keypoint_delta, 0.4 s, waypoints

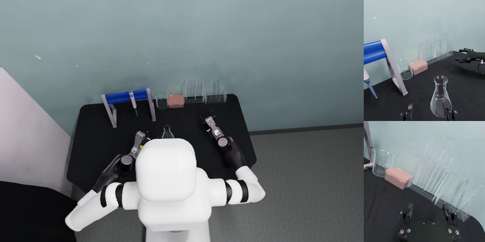R 165 1162 797, -36 9 93, 85 -37 37, 69. L -180 1128 615, 43 32 84, 87 9 -48, 69. Camera 1278, 0 84 54, 100 0 0

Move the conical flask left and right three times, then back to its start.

L529496488506503491508514495
